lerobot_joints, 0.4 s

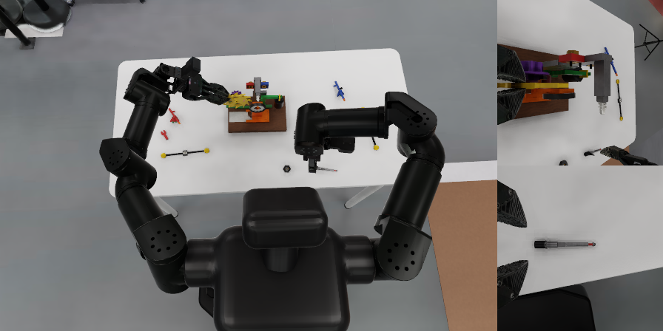R joints -95 -30 110 -109 101 -82 -3, 357 -176 73, -1 -19 -98, -99 14 -1, 40. L joints -65 34 -62 -48 29 -2 -76, 577 130 159, 0 -81 -59, -100 0 0, 6. Camera -24 57 1250, 30 0 -95, -2 -100 -1
{"right_j1.pos": -94.9, "right_j2.pos": -29.8, "right_j3.pos": 109.6, "right_j4.pos": -109.4, "right_j5.pos": 101.0, "right_j6.pos": -82.2, "right_j7.pos": -3.1, "right_grip.pos": 42, "left_j1.pos": -64.6, "left_j2.pos": 33.7, "left_j3.pos": -62.0, "left_j4.pos": -48.2, "left_j5.pos": 28.8, "left_j6.pos": -1.7, "left_j7.pos": -75.6, "left_grip.pos": 6}

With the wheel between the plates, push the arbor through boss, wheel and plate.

{"right_j1.pos": -95.3, "right_j2.pos": -27.1, "right_j3.pos": 117.2, "right_j4.pos": -105.8, "right_j5.pos": 101.6, "right_j6.pos": -75.2, "right_j7.pos": -3.5, "right_grip.pos": 26, "left_j1.pos": -64.6, "left_j2.pos": 33.7, "left_j3.pos": -62.0, "left_j4.pos": -48.2, "left_j5.pos": 28.8, "left_j6.pos": -1.7, "left_j7.pos": -75.6, "left_grip.pos": 0}
